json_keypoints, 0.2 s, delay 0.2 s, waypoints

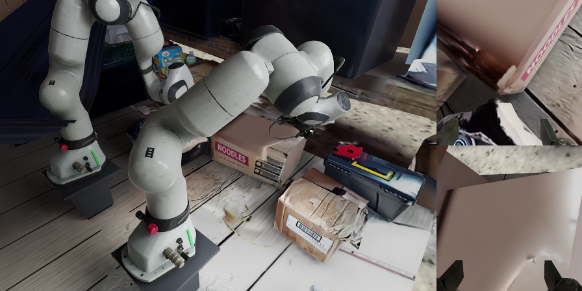R 706 -259 292, 29 65 -71, 33 -76 -56, 88. L 537 125 246, 36 -6 -93, -72 -65 -23, 88. Camera -296 -744 921, 61 56 -56, 68 -74 0
{"right": {"points": [671.8, -337.0, 376.9, 688.6, -218.5, 322.3, 723.7, -300.4, 261.7]}, "left": {"points": [493.7, 132.1, 357.5, 497.7, 90.0, 233.0, 575.3, 160.4, 258.3]}}

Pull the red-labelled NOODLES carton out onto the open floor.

{"right": {"points": [700.6, -250.8, 370.0, 737.2, -147.5, 297.4, 767.9, -242.7, 257.3]}, "left": {"points": [487.9, 185.5, 392.7, 483.0, 140.0, 269.5, 560.8, 212.2, 286.6]}}
